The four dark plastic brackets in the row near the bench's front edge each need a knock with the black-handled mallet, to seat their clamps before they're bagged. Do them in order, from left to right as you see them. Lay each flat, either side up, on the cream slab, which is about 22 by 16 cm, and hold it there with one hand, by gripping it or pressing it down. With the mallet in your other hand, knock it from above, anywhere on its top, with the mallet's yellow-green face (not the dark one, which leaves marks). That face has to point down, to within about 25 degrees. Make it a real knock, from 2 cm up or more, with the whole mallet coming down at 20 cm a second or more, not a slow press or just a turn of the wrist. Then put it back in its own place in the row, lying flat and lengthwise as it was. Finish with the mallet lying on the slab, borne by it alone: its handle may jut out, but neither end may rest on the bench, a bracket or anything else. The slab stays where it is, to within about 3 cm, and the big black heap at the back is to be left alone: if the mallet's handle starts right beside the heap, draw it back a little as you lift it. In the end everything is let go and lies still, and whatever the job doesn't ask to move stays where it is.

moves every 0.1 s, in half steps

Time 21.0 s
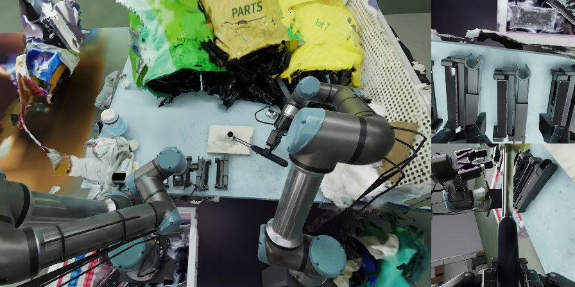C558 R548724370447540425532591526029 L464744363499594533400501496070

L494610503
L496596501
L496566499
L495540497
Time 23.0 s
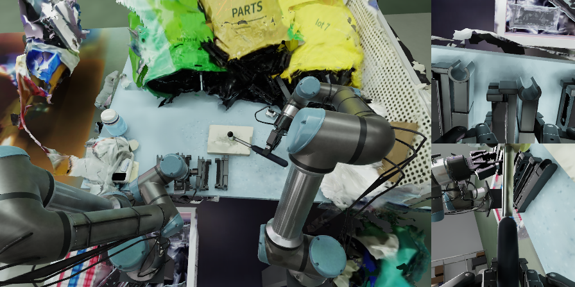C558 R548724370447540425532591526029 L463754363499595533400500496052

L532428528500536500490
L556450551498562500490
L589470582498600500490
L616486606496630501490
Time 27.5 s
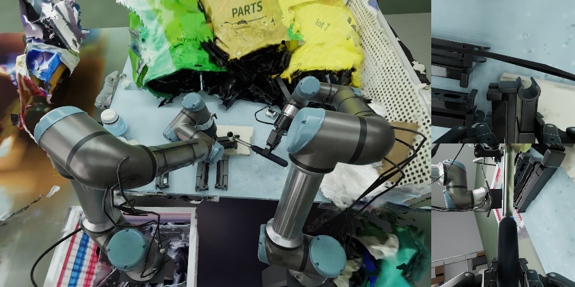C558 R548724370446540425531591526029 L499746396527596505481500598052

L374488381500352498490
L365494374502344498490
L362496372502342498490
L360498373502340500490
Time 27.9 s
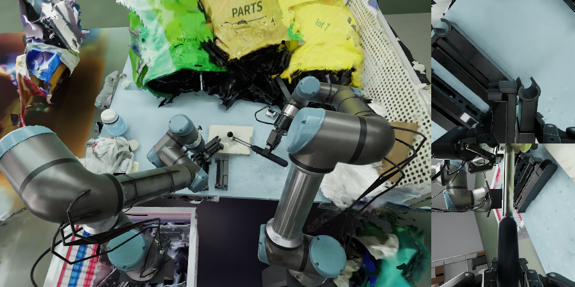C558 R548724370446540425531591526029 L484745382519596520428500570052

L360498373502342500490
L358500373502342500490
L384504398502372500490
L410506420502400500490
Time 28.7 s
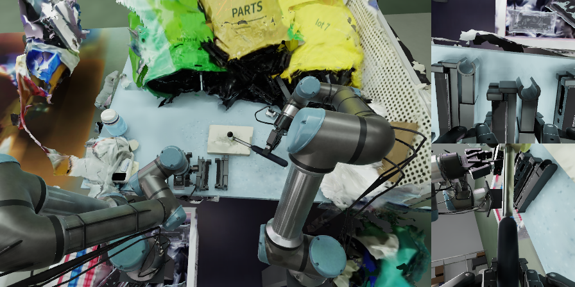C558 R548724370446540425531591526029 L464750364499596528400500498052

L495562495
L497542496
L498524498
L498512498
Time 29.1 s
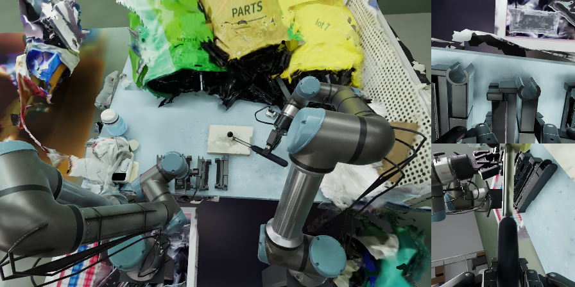C558 R548724370446540425531591526029 L464757363499596529400500496052

L498506500500500500518
L498502500500500500518
L500502500500500500518
L500500498500500500518
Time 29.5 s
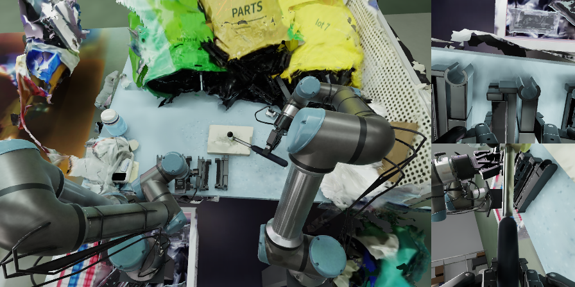C558 R548724370446540425531591526029 L464758363499596529400500496060

L500500498500500500517
hold
hold
hold
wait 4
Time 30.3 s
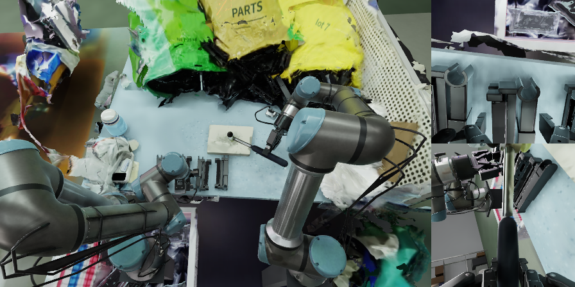C558 R548724370446540425531591526029 L464758363499596529400500496070

hold
L500474502
L500448502
L506406501
L512370500500502500500
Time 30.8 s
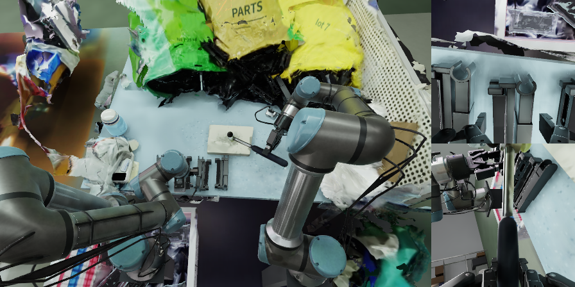C558 R548724370446540425531591526029 L464754363498596529400500496070

L553388488502508500500
L594416478506514499500
L625450472508518499500
L645474467508520499500
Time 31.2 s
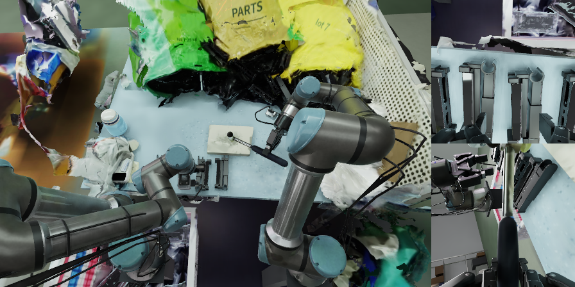C558 R548724370446540425531591526029 L473741361500595530400500500070

L615486473506514499500
L580494482504510499500
L547496489
L523498495
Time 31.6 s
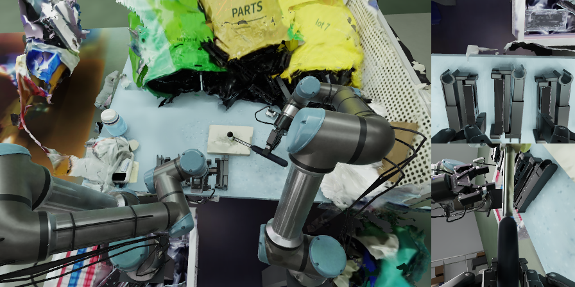C558 R548724370446540425531591526029 L484740358502595532400500505070

L514498498
L508498499
L504498501
L504498501
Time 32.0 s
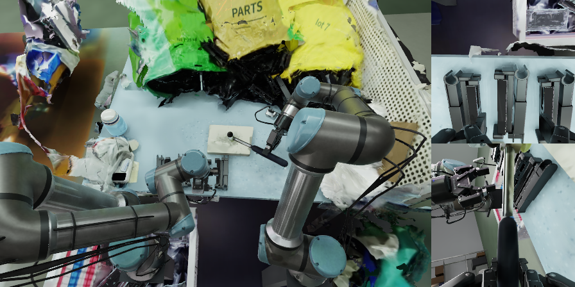C558 R548724370446540425531591526029 L485740358502595532400500506070

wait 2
L499518504
L495538507
L495578507
L493614505
L494610503
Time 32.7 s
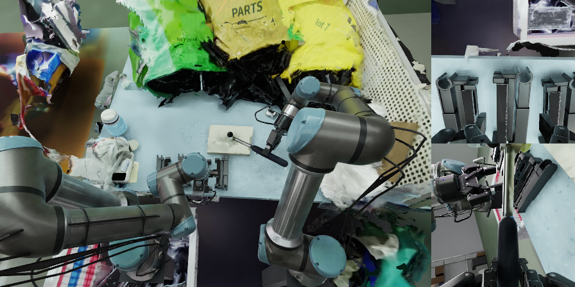C558 R548724370446540425531591526029 L485748359502595533400500506070

L496594501
L496564501
L498538498
L498520500500502500460
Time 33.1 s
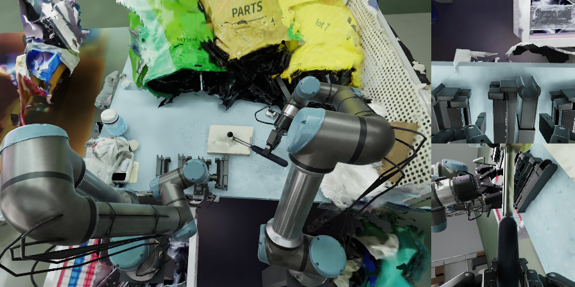C558 R548724370446540425531591526029 L484756359502595533400500506070

L498510500500502500460
L498506500500502500460
hold
L498502498500500500460
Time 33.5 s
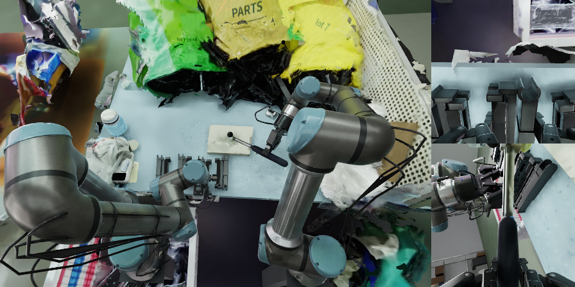C558 R548724370446540425531591526029 L484757359502594533400500506052

L498502498500500500460
L498502498500500500460
L498502498500500500460
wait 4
L498474498
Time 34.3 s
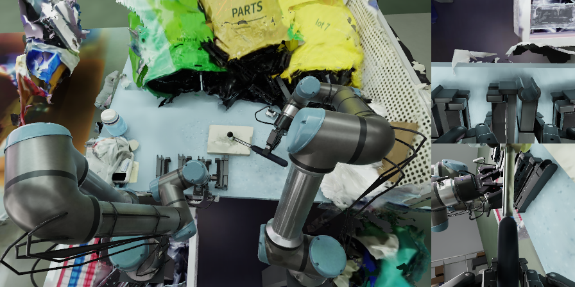C558 R548724370446540425531591526029 L484757359503594533400501506052

L498448498
L500426502498504502490
L505412505498506500490
L517428532498534500490
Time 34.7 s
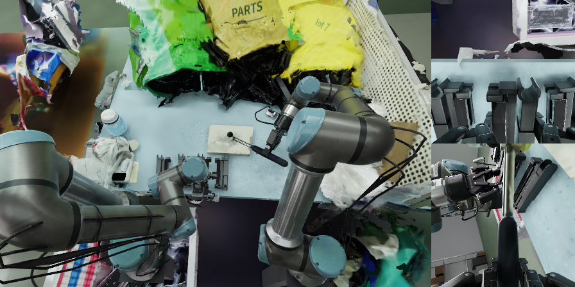C558 R548724370446540425531591526029 L484750359503595533400500508052

L529450558498562500490
L546470592498596500490
L543484585498588500490
L552492608498610500490
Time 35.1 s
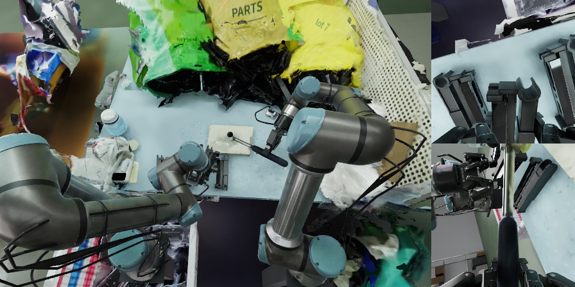C558 R548724370446540425531591526029 L488746368512595529407500538052

L558496619498622500490
L566498634498638502490
L570500646498650502490
L573500653498658502490
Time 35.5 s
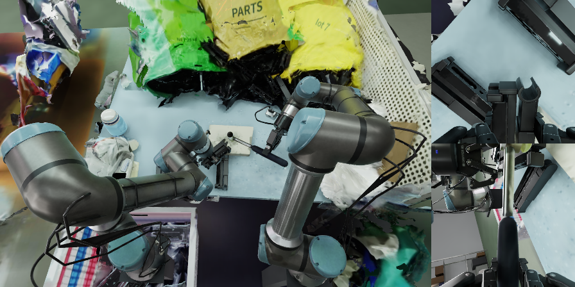C558 R548724370446540425531591526029 L495745381522596519437500578052

L568508650498654502490
L565514644498650500490
L551534614500618500490
L534550582500584498490
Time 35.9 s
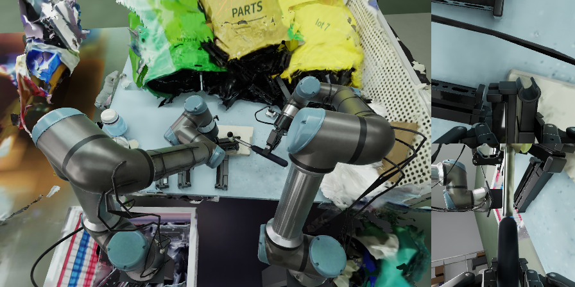C558 R548724370446540425531591526029 L503747396527596504488500599052

L520548552500552498490
L510540527500526498490
L504526514500512500490
L503514506
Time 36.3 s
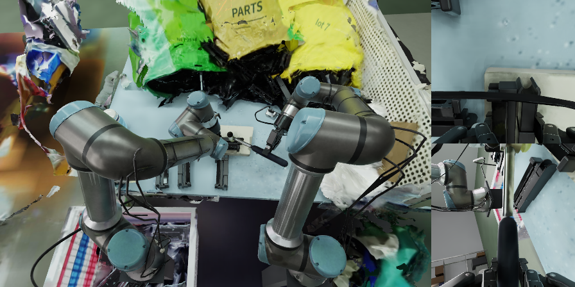C558 R548724370446540425531591526029 L504751401528596499504500600052

L503508504
L500504502
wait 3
L500502500
L500504500
R541620534 L500504500
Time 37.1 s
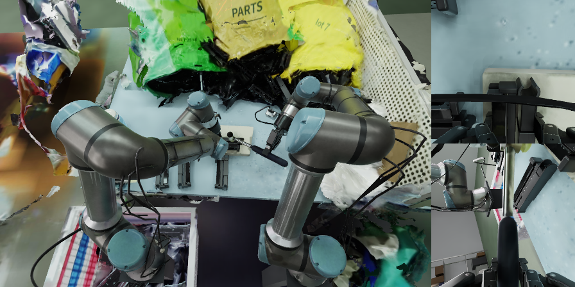C558 R548724370446540425531591526029 L505752401528596499504500600052

R581740569
R534598527
R472418474
R456370458500500500470
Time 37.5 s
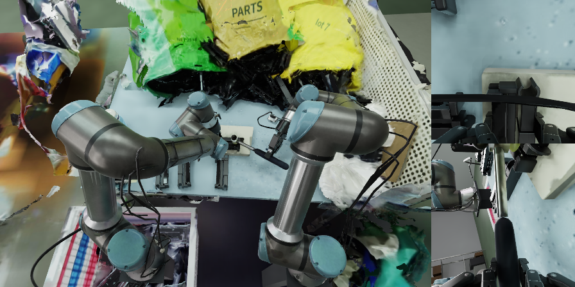C558 R553736374446540425531591526030 L505752401528596499504500600052

R458380460500500500470
R474428473500500500471
R488470488500500500471
R493488495500500500471
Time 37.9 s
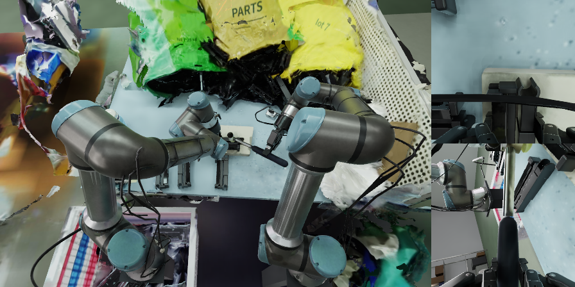C558 R549724370447540425531591526029 L505752401528596499504499600052

R496494499
R498496498
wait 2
L497478496498498500490
L497454492498494500490
L485448466498466500490
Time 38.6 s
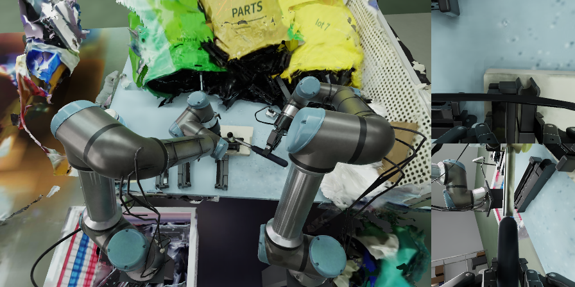C558 R548724370447540425531591526029 L504751401528596499503500600052

L474446443500438498490
L456462405502400498490
L440476377502370498490
L431486360502352498490
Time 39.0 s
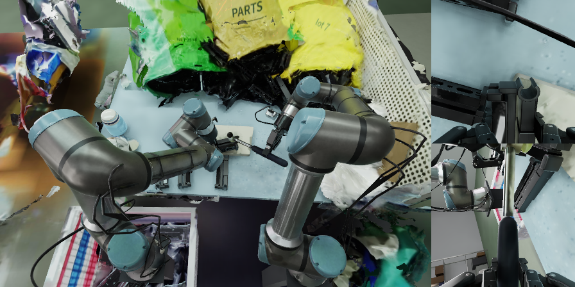C558 R548724370447540425531591526029 L500746391526596509468500595052

L426492353502344498490
L424496349502338498490
L421496346502334498490
L422498350502338498490
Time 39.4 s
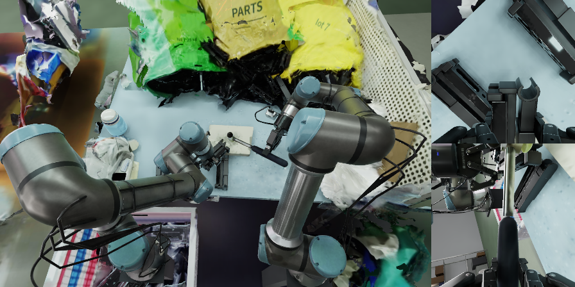C558 R548724370447540425531591526029 L493745375517596521423500563052

L422498354502342500490
L437508384504372499490
L451516412504404499490
L465550440504434499490
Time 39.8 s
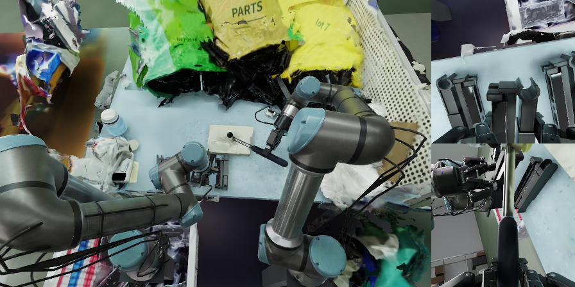C558 R548724370447540425531591526029 L486746362505596527402500519052

L479580467504460499490
L488580484502480500490
L495570493502490500490
L495546497
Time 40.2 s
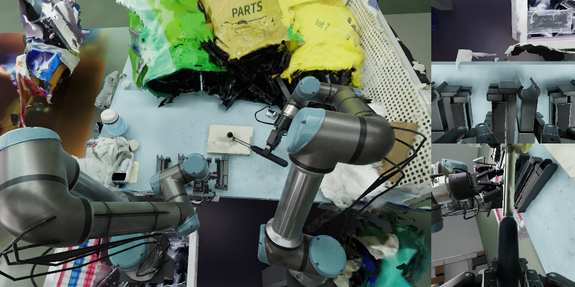C558 R548724370447540425531591526029 L484755359502596528400500507052

L498528498
L500514498500500498518
L500506498500500498518
L500502500500500498518
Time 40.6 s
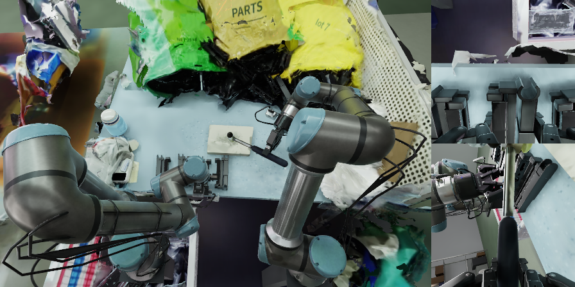C558 R548724370447540425531591526029 L484757359502596529400500507052

L500502498498500500518
L500502498498500500517
hold
hold
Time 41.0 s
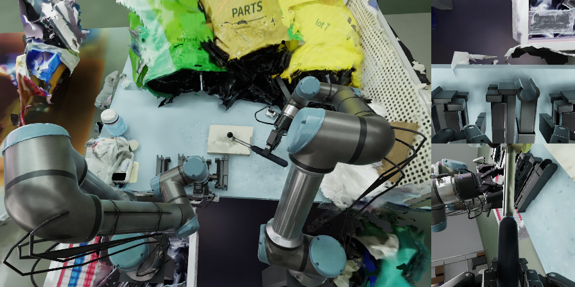C558 R548724370447540425531591526029 L484758359502596528400500507070

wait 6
L500472502
L500446502
L506404501
L510370501
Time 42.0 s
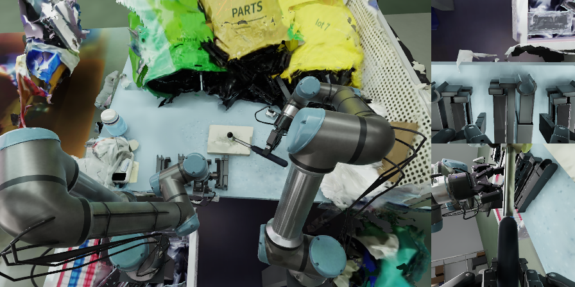C558 R548724370447540425531591526029 L484754359502596528400500507070

L553390502504498499500
L596418504506496499500
L628450508508496499500
L649474509510496499500
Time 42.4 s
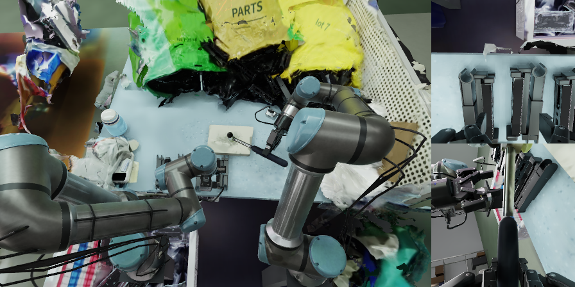C558 R548724370447540425531591526029 L494741360502595530400500505070

L618488507508496499500
L583496504506498499500
L549500503
L525500502
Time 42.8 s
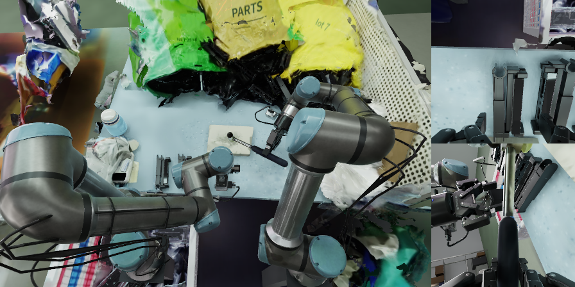C558 R548724370447540425531591526029 L505740360502595532400500504070

L512500500
L506500501
hold
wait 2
L500518502
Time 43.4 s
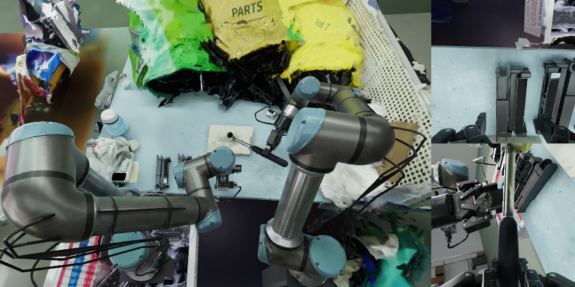C558 R548724370447540425531591526029 L506740360502595532400500504070

L500538502
L498578502
L496614503
L496610501
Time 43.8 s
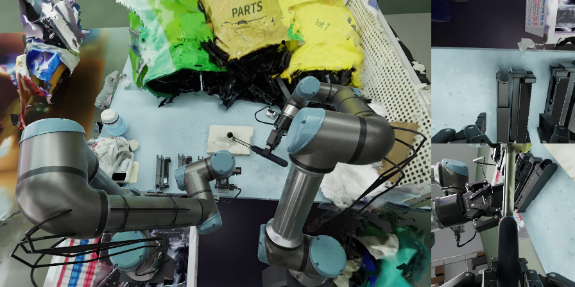C558 R548724370447540425531591526029 L507748361502595533400501504070

L496596501
L496564501
L496540501
L496522501500502502460
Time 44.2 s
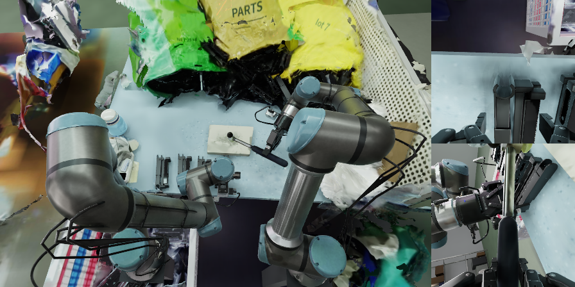C558 R548724370447540425531591526029 L507757361502595533400501504070

L496512499500502502460
L496506499500502502460
L496504499
L498502498500500500460
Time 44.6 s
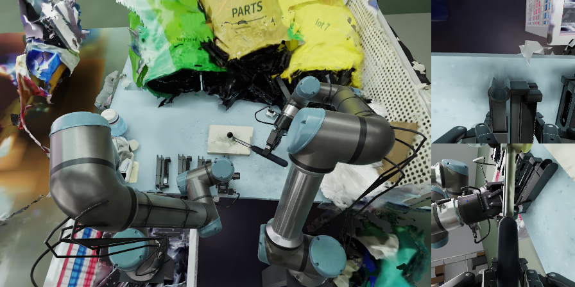C558 R548724370447540425531591526029 L506757361502594533400500505052

L498502498500500500460
L498502498500500500460
L498502498500500500460
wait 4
L498474498
L498448498
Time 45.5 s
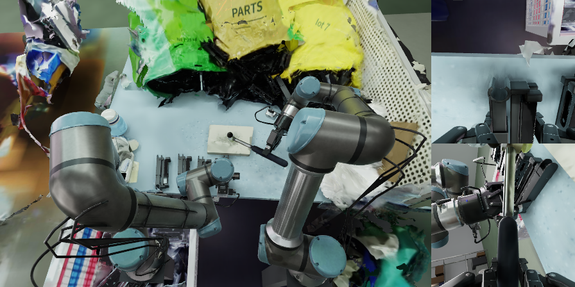C558 R548724370447540425531591526029 L506757361502594533400500505052

L498424502498504500490
L501410506500506500490
L499428533498534500490
L498450557498562500490
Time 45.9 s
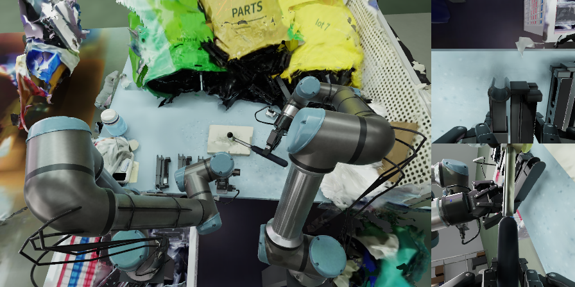C558 R548724370447540425531591526029 L506749361502595533400500507052

L496470587496596501490
L500484581498588500490
L498492597498606500490
L497496579500584500490
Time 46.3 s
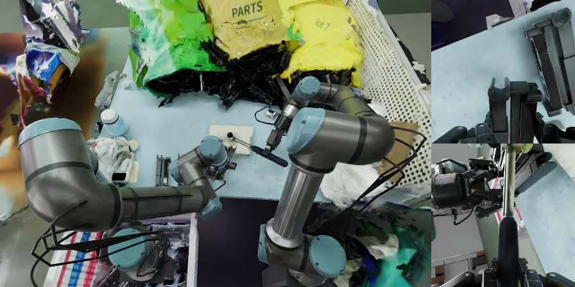C558 R548724370447540425531591526029 L506746370513595528409500541052

L497496593500600500490
L497498606500614500490
L495498620498632502490
L495498632498646502490
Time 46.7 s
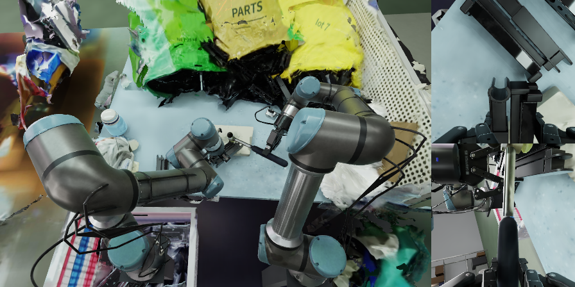C558 R548724370447540425531591526029 L506745381522595520434500575052

L493506630498646502490
L493512630498644502490
L493530602500614500490
L493548576500582500490
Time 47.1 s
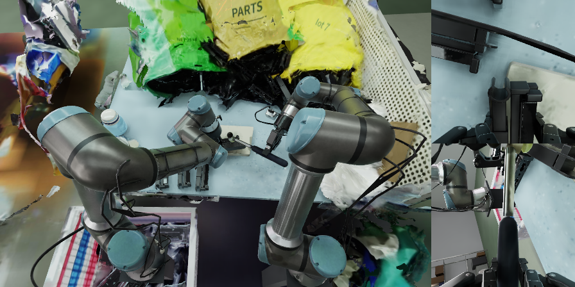C558 R548724370447540425531591526029 L505747397528596504488500599052

L495546547500550498490
L496538525500526500490
L498524512500512500490
L499514506
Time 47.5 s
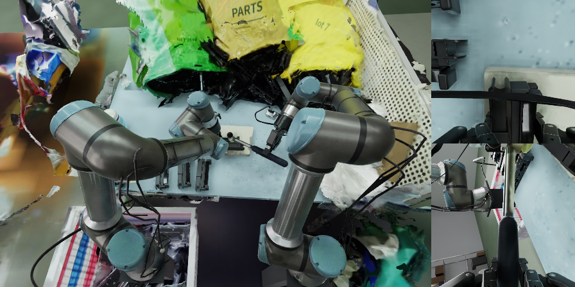C558 R548724370447540425531591526029 L505752401528596499504500600052

L498508502
L500504502
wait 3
L498502500
L498504500
R539618535
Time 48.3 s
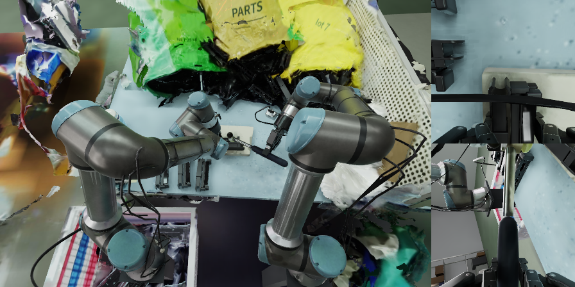C558 R548724370447540425531591526029 L505752401528596499504500600052

R578734567
R532594528
R472414474
R456372460
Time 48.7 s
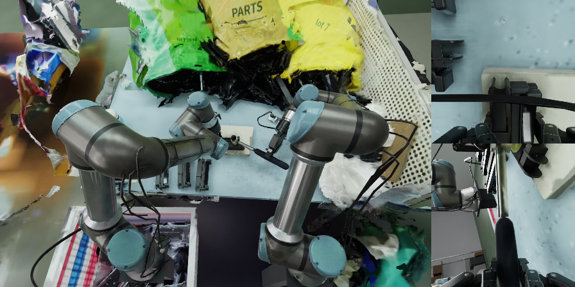C558 R552735374447540425531591526030 L505752401528596499504500600052

R458384464
R474434475500500502471
R488476490500500502471
R495492495500500500471
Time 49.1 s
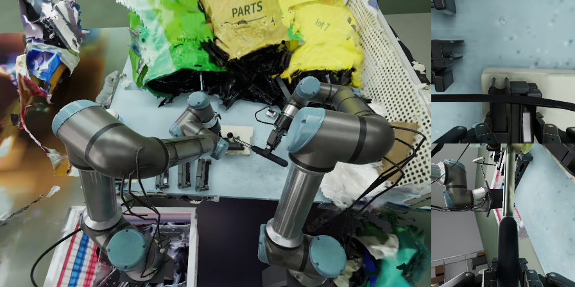C558 R549724370446539425531591526029 L505752401528596499504500600052

R497496496
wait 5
L499478496500498500490
L499454492500494500490
L499448468498466500490
